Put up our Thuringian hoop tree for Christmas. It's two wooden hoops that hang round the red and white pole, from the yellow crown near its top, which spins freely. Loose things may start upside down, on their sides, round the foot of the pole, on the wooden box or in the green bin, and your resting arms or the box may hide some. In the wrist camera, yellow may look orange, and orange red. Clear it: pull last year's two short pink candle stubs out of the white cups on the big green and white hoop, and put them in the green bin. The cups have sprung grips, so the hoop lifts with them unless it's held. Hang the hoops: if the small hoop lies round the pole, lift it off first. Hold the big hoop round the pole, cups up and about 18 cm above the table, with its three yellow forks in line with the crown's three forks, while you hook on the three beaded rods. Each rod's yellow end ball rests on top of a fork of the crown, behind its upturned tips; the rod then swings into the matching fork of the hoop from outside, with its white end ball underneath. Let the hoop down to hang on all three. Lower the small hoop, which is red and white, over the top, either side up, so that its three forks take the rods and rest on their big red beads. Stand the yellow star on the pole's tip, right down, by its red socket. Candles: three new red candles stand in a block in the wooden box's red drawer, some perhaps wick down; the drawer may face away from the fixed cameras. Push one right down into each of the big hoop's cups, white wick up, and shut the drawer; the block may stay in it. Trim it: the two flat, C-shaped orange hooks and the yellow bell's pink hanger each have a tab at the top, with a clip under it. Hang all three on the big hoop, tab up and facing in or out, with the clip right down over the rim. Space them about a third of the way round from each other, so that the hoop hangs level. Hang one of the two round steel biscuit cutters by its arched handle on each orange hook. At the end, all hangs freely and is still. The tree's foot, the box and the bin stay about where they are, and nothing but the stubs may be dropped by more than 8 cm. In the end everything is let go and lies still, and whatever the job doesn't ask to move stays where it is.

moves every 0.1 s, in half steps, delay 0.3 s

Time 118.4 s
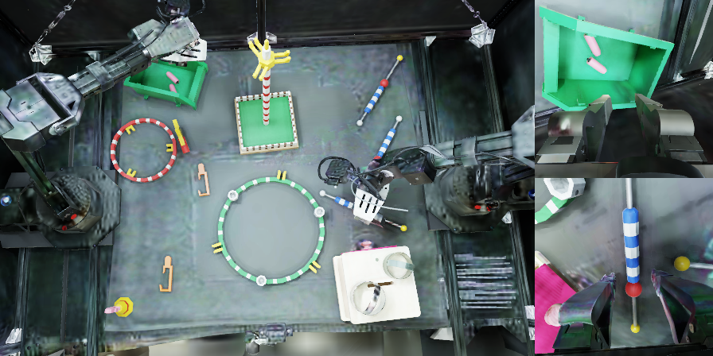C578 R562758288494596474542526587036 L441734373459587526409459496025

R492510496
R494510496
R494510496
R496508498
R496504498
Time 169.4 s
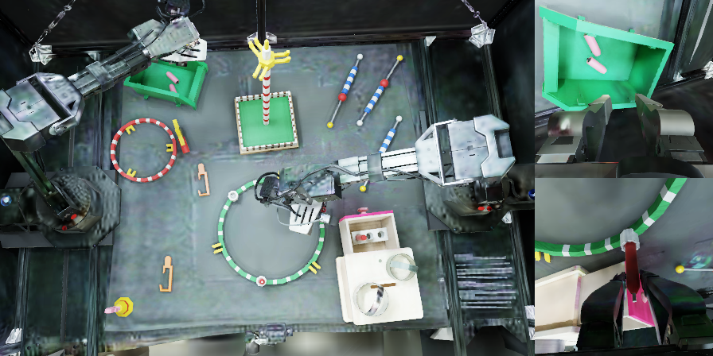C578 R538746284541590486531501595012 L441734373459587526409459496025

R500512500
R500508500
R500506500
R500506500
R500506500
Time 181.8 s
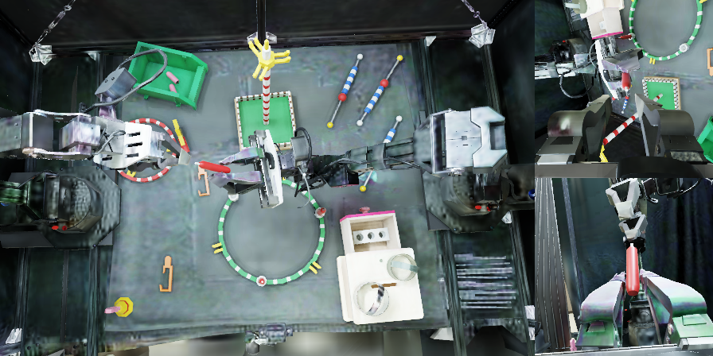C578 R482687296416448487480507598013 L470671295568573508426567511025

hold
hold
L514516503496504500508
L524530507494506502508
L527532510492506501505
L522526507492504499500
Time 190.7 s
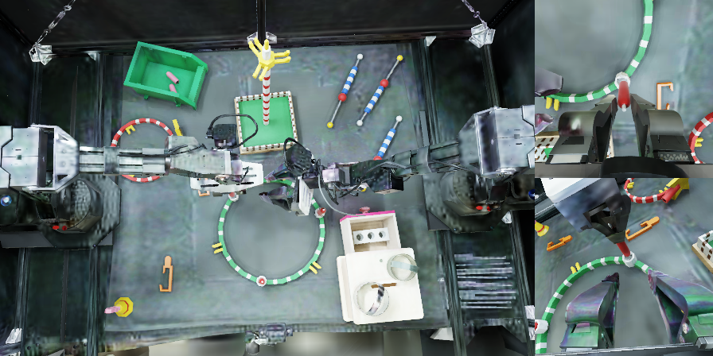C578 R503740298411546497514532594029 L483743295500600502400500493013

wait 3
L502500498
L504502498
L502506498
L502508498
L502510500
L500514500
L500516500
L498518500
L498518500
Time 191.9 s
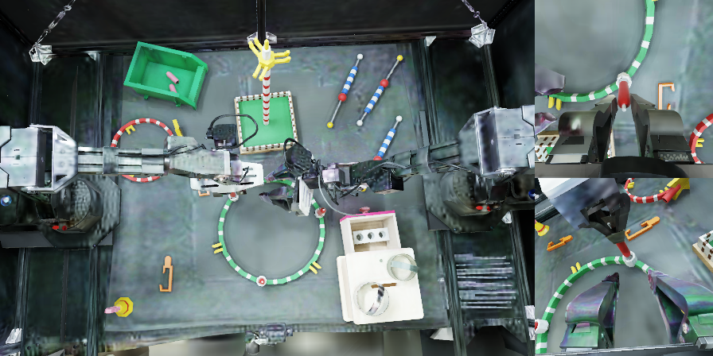C578 R503740297411546497514532594029 L484743295501600502400501493013

L498516500
L498514500
L496514500
L496514500
L498510500
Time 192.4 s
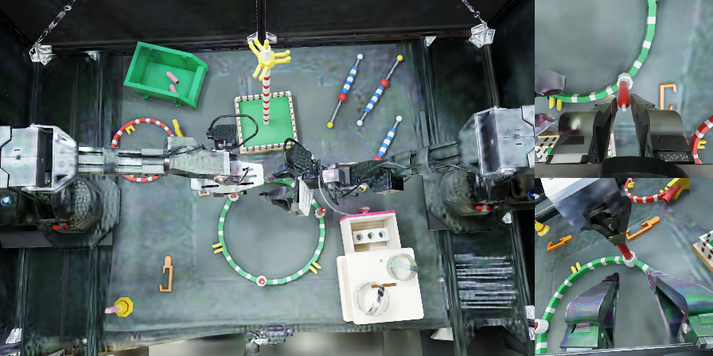C578 R503740297411546497514532594029 L484743295502600502400502493013

L498506500
hold
hold
hold
L500504500
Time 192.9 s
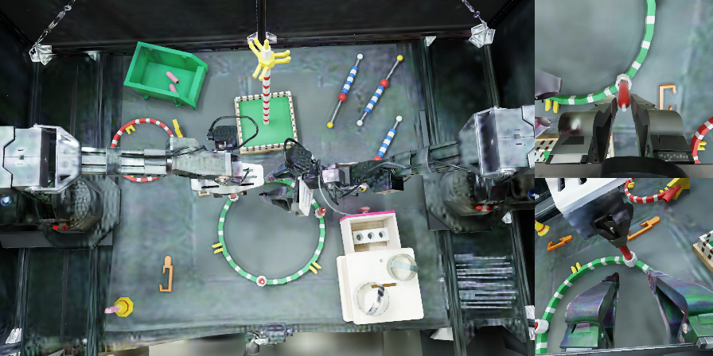C578 R503739297411546497514532594029 L484745295500600502400500493013

L500508500
L500512500
L500514500
L500518500
L500516500
L498512500
L498508500
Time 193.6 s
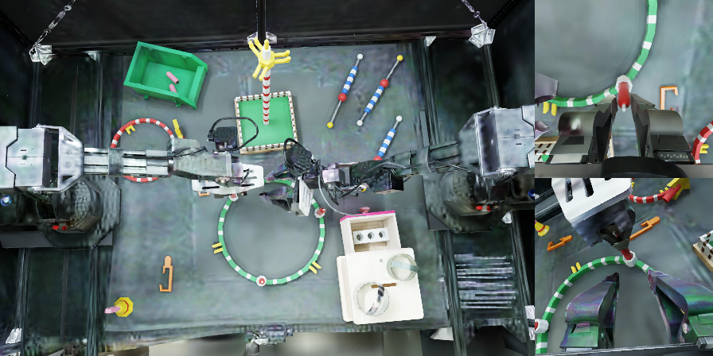C578 R503739297411546497514532594029 L484747295500600502400500493013

L500506500
L500506500
L500506500
L498508500
L498508500
L498508500
L500506500
L500506500
L498508500
L498508500
L498508500
L498508500500500500514
L500506500500500500514
L498506500500500500511
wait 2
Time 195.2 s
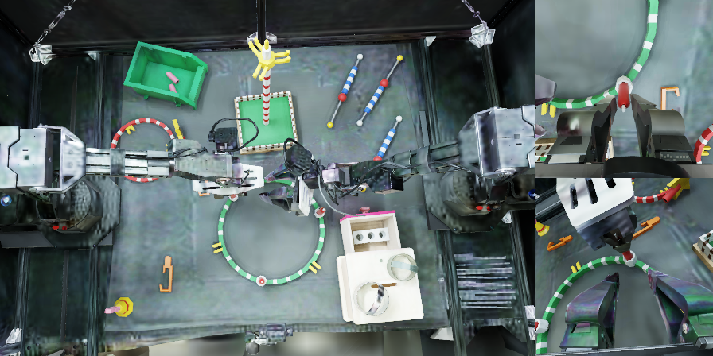C578 R503739297411546497514532594029 L484749295500600502400501493019

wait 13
L500480500
L500460500
L504448500
L510444501
R506500496506498496470 L510454505501500490524
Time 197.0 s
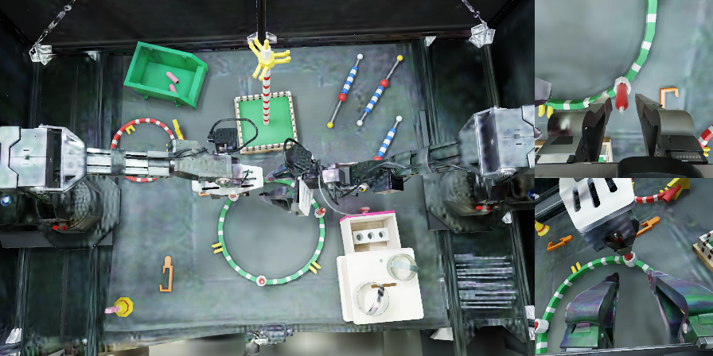C578 R503739297411546497514532594029 L483748295499600502400499493025

R510498495512496493470 L509460511501498482524
R519494483521492487483 L507472522500496472514
R527490478525488484500 L502482530500494466500
R536490470528480476500 L497486540501492456500
R544492467528474472500 L495486542501492448500
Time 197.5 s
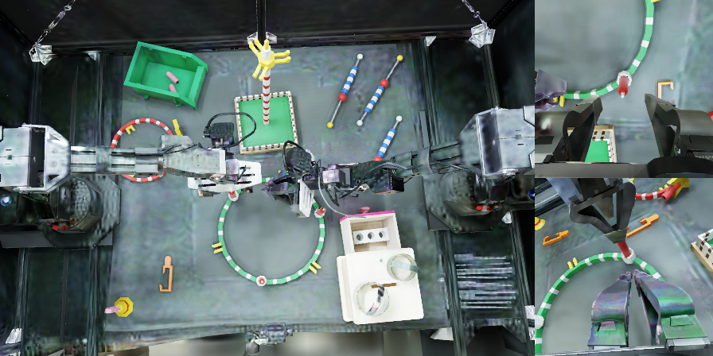C578 R504740297413549498513526596000 L483740295505600503400505493048

R548486469526466468500 L495482542504492440500
R548482471526460466500 L495482546504490436500
R547478485524454465500 L493482546510484437500
R548478497524450467500 L493480548514480437500
R552484507514450471500 L491476544518480437500
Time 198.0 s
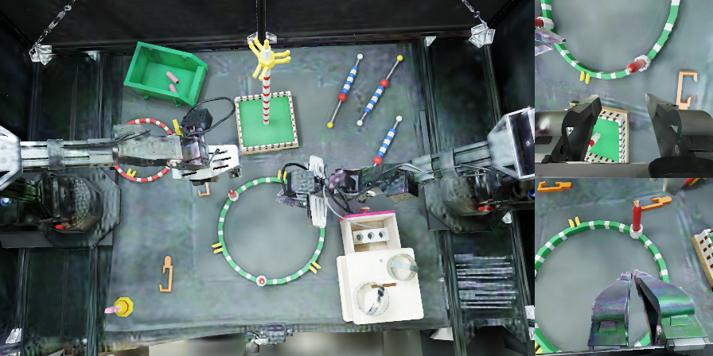C578 R513739291425566495495502600000 L483736303541591504409541489049

R555488514510448475500 L487478541522478439500
R553498511503448480500 L484474537522476443500
R552504507499448486500 L482472531521478447500
R550510507493450492500 L480468525523476451500
R550512505488450495500 L479466521523476451500
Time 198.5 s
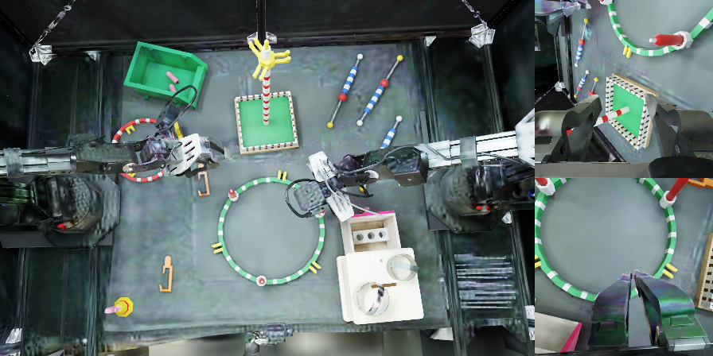C578 R527738290451585480448490585000 L480730312579557524445582485049

R558520506486450495500 L473460518523470453500
R566526506484448495500 L469458520523466455500
R572526507482444493500 L465456514524464461500
R578526509482442493500 L459454509524464463500
R580526507483442491500 L472474504517476479500
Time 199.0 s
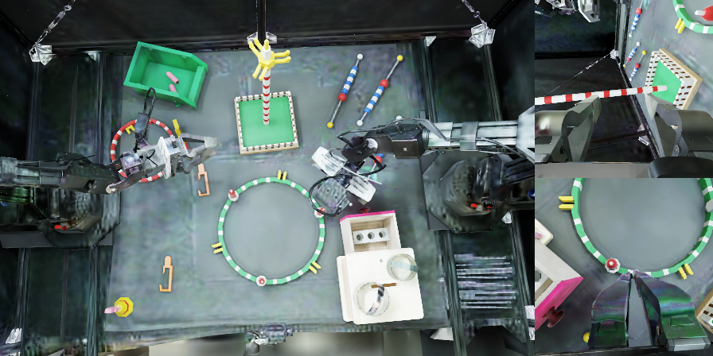C578 R536740292465585461419493558000 L476721316587522545480598490049

R578524505485444491500 L484494505510488495500
R570520500484448493500 L492510507506494504500
R562518502486452495500 L496512504504498506500
R546516495488464497500 L496512504504498506500
R535516488490474497500 L496512504504498506500
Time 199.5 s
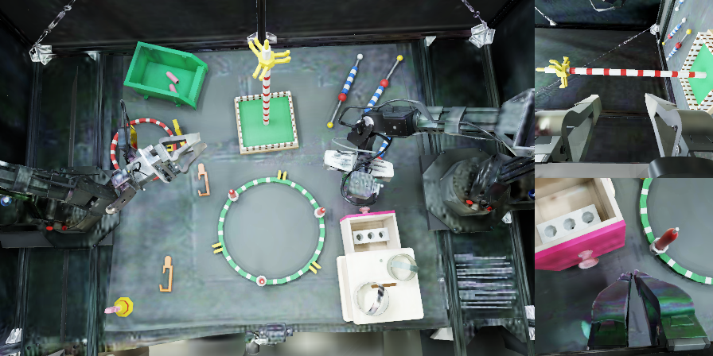C578 R552745293491582443401499515000 L471712317580498560503600499049

R525516480492484496500 L498510504
R522516471494490496500 L500504502
R520514465494494496500
R516512461494496496500
R515508459494498496500
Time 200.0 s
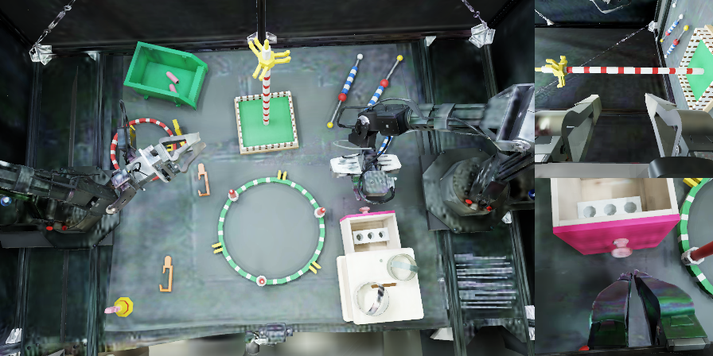C578 R559748292505579439400500492000 L471714318580499561501600500049

R515504459
R515502459
R513500459
R513498457
R513498455
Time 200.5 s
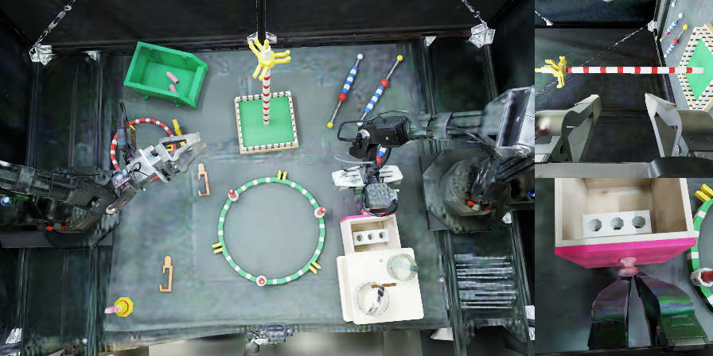C578 R561750286507578438401500489000 L471714318579499561501600501049

R513498453
R513498451
R515500447
R514498445
R513498447
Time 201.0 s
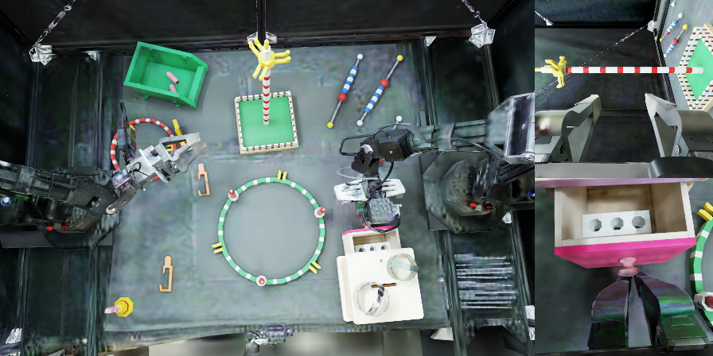C578 R562750278507578438401500489000 L471714318579499561500600501049

R515498449
R515500457
R512500461
R512500475
R511500485
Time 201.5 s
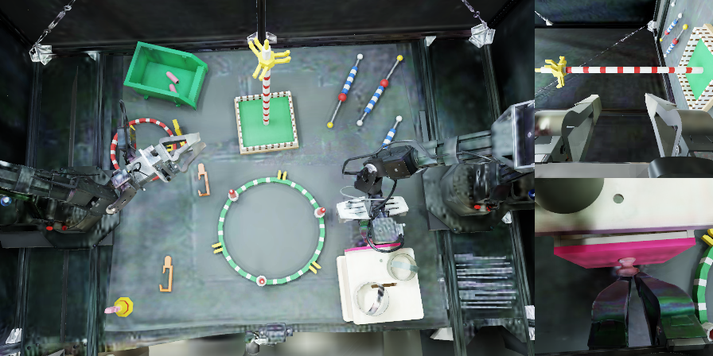C578 R563750267506578438401499489000 L471714318579499561500600501049

R510500493
R510498495
R510498495
R510500495
R510500495
